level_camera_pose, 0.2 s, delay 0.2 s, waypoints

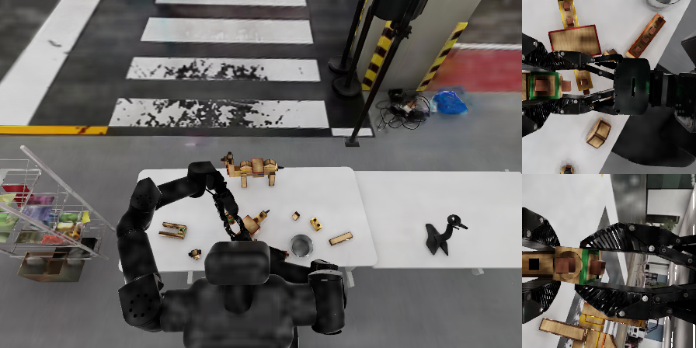R -127 1280 540, -48 17 86, 86 -13 50, 31. L -127 1219 528, 14 96 -23, -86 0 -51, 31. Camera 1429, 1 85 53, 100 -2 0
R468820385452517586586487550031 L468805382514596477414500449031

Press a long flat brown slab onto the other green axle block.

R467820384451518585586499550017 L468805382514596477414500450016
